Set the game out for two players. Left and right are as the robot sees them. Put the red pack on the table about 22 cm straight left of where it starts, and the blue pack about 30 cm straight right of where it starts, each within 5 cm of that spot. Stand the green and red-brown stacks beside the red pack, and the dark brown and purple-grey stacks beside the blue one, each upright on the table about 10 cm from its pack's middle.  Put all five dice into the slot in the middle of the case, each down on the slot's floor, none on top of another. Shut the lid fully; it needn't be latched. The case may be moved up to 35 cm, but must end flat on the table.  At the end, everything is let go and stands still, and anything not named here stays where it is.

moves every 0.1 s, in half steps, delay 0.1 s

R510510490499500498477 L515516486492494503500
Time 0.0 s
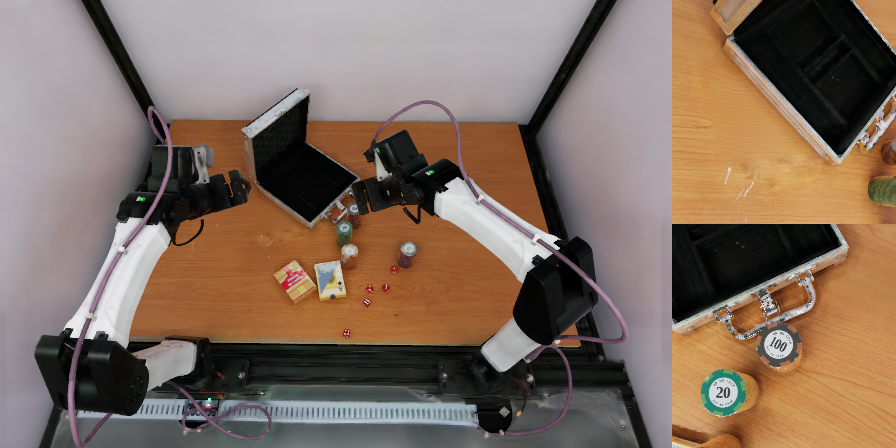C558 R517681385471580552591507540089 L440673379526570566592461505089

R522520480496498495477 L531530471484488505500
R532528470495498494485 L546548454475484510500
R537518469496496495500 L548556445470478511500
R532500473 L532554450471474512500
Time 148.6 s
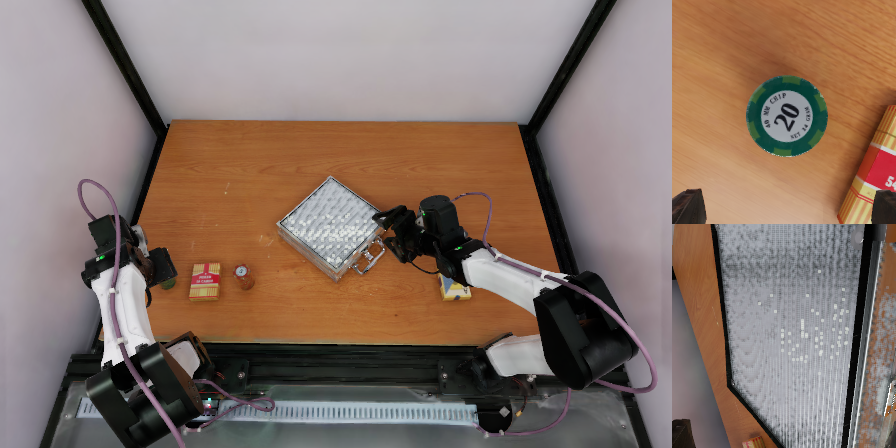C558 R521701373438556555541583462067 L395704346481591537588499547059

R498496501
R498496501
R500496503
R498496501
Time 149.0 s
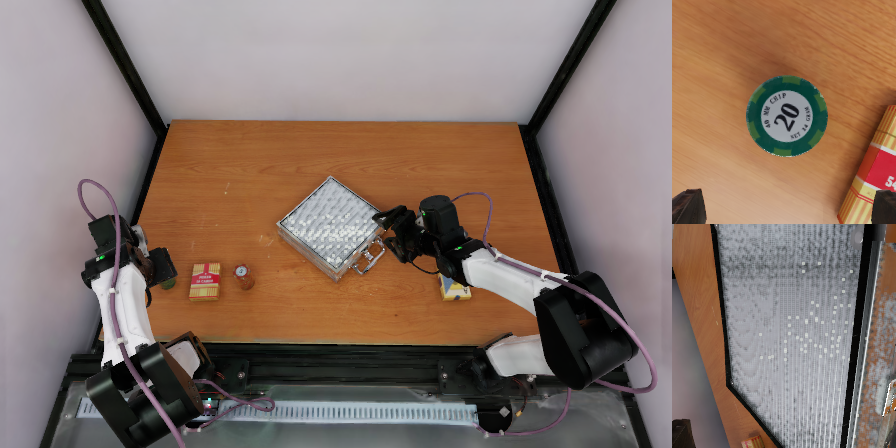C558 R521701373438556555541583462067 L395704346481591537588499547059

R498496501
hold
R498496501
hold
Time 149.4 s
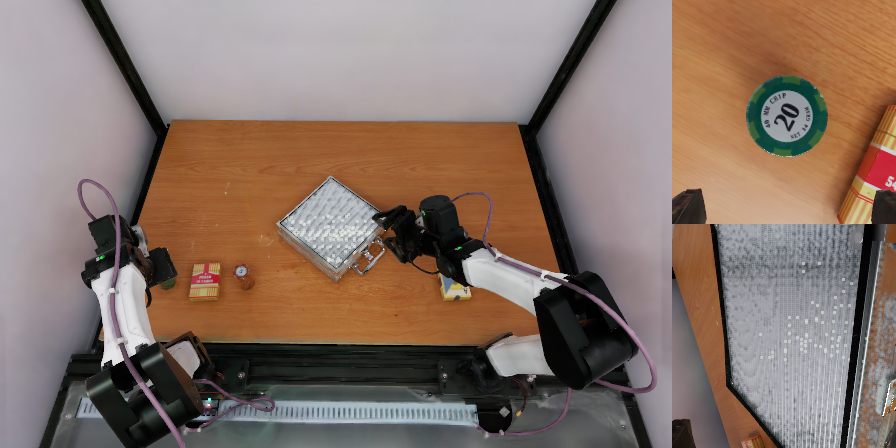C558 R521701373438556555541583462067 L395704346481591537588499547059

hold
hold
hold
hold
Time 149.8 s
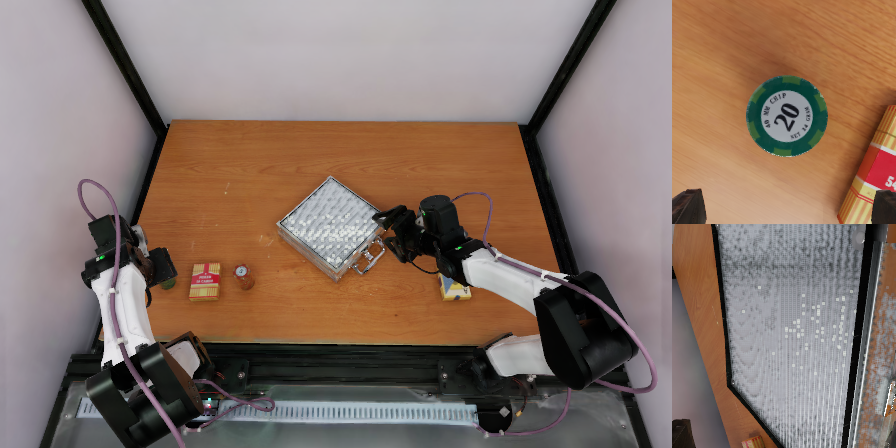C558 R521700373438556555541583462067 L395704346481591537588499547059

done
